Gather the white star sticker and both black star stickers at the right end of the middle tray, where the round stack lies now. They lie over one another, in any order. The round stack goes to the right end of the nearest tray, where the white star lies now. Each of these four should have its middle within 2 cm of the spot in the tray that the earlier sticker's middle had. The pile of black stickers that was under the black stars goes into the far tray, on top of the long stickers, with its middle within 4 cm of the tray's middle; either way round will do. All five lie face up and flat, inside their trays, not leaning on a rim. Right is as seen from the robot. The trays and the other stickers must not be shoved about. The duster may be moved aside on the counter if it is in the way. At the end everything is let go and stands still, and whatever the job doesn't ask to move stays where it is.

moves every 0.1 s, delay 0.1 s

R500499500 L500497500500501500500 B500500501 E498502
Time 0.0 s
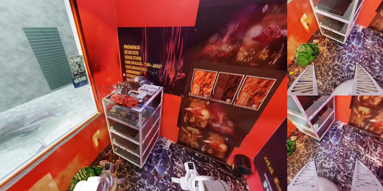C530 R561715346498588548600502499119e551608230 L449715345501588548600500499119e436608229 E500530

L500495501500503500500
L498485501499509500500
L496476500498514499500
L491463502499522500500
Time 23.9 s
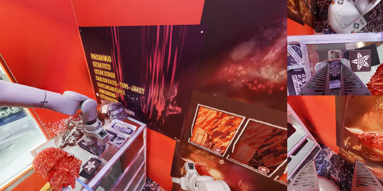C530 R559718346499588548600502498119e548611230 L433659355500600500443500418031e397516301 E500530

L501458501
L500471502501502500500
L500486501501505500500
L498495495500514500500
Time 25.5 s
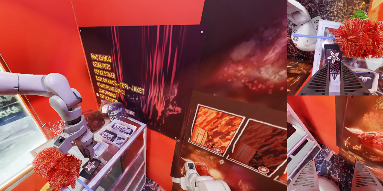C530 R559718346499588548600502498119e548611230 L425645338500600501410499543031e389509290 E500530

L500501491499509500500
L501500498500503500500
L501500500e502496501
hold
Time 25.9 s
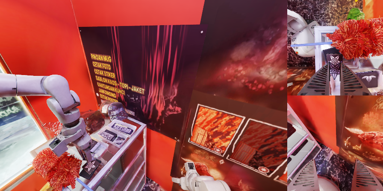C530 R559718346499588548600502498119e548611230 L424646335500600500416500554031e388510288 E500530

L502497505
L501498504
hold
hold
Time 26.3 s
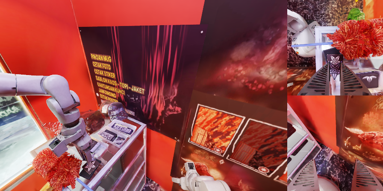C530 R559718346499588548600502498119e548611230 L424645335500600500416500554031e388509289 E500530

hold
hold
hold
L498503497
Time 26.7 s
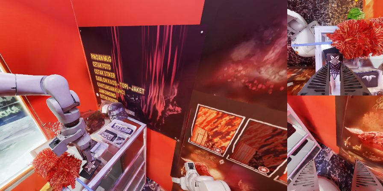C530 R559718346499588548600502498119e548611230 L424645335500600500416500554031e388509288 E500530

L496505495
L496511494
L498516494
L500521494e504502507
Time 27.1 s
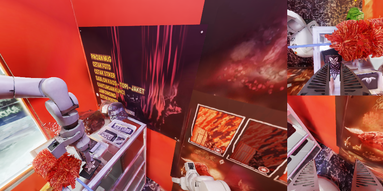C530 R559718346499588548600502498119e548611230 L423648335499600501416499554031e387510288 E500530

L501523496e507503510
L502516504
L500514501
L500510498
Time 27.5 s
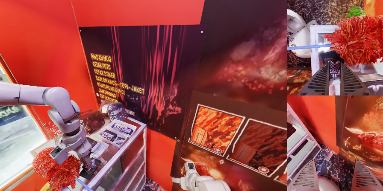C530 R559718346499588548600502498119e548611230 L423656334500600501416499554031e388512290 E500530

L499507498
L499504499
L499502499
hold
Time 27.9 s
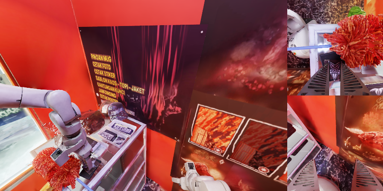C530 R559718346499588548600502498119e548611230 L423658333500600501416500554031e389513291 E500530

hold
L500501500499500500527
L500501500500500500527
L500500500500500500516
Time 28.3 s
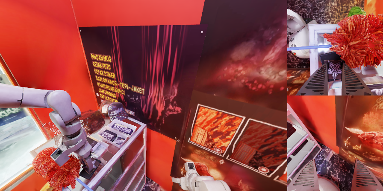C530 R559718346499588548600502498119e548611230 L423658333500600500416500554049e389513292 E500530

hold
hold
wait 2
L500492499
L500485499
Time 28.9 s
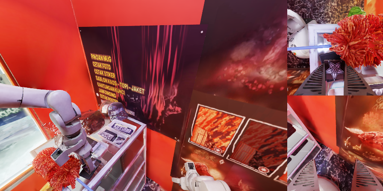C530 R559718346499588548600502498119e548611230 L423658333500600500416500554057e389512291 E500530

L500475500
L500469501
L504475507
L507485511
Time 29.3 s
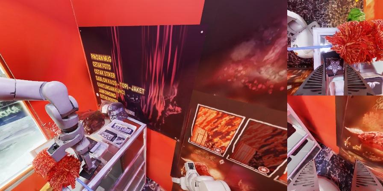C530 R559718346499588548600502498119e548611230 L423649333500600500416500554057e389509289 E500530

L518493525500499500500
L529496538500498500500e540487538
L536500546500498501500e550491545
L539501550501498501500
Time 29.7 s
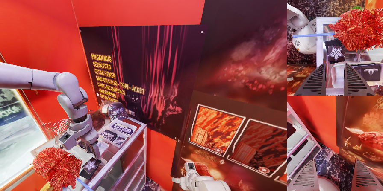C530 R559718346499588548600502498119e548611230 L430646342501600500414501552057e396505296 E500530

L540505548
L540507547499498501500
L539507543
L537507540499499501500
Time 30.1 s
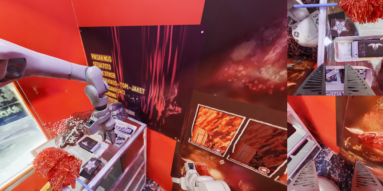C530 R559718346499588548600502498119e548611230 L447646365500600501412500548057e419507312 E500530

L526507526
L516507514
L507505505
L503502500
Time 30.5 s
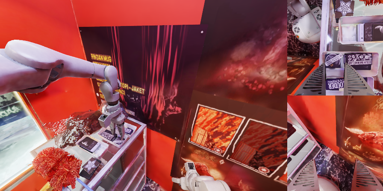C530 R559718346499588548600502498119e548611230 L456648375500600500412500547057e435513318 E500530

Le504496500
Le504496500
L503498502
L503499501
